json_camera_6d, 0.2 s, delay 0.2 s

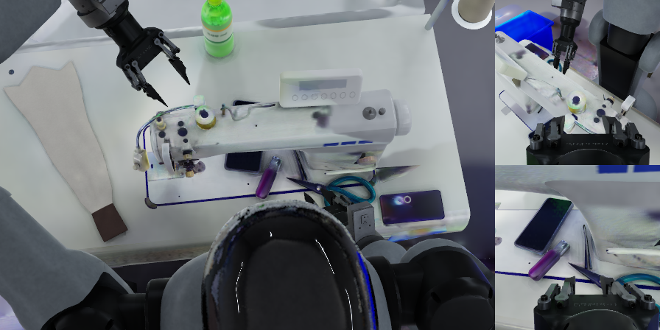R 140 59 1224, -28 -40 87, 95 -22 20, 35. L -127 -129 1028, 49 61 62, -68 71 -16, 55. Camera 1259, 0 -25 -97
{"right": {"position": [0.140, 0.059, 1.224], "rotation": [-0.113, -0.889, -0.444, 0.953, -0.223, 0.204], "gripper": 0.035}, "left": {"position": [-0.127, -0.129, 1.028], "rotation": [0.536, 0.343, -0.772, -0.685, 0.711, -0.159], "gripper": 0.055}}

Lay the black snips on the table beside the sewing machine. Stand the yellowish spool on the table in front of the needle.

{"right": {"position": [0.132, 0.061, 1.226], "rotation": [-0.093, -0.891, -0.444, 0.960, -0.199, 0.197], "gripper": 0.035}, "left": {"position": [-0.119, -0.131, 1.031], "rotation": [0.516, 0.363, -0.776, -0.711, 0.687, -0.151], "gripper": 0.053}}
